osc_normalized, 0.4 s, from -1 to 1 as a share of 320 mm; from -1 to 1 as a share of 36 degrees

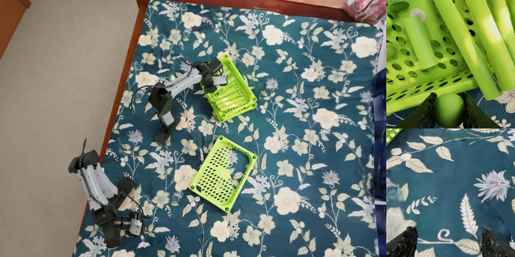R 229 -244 153, 70 32 -64, 42 -91 1, 55. L 119 536 177, 24 21 -95, 71 -70 2, 24. Camera 334 4 1265, -16 24 -96, 84 55 0

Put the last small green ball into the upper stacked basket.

[0.000, 0.000, 0.000, 0.000, 0.000, 0.000, -0.18, -0.100, 0.138, -0.057, -0.045, 0.055, 0.184, 0.58]
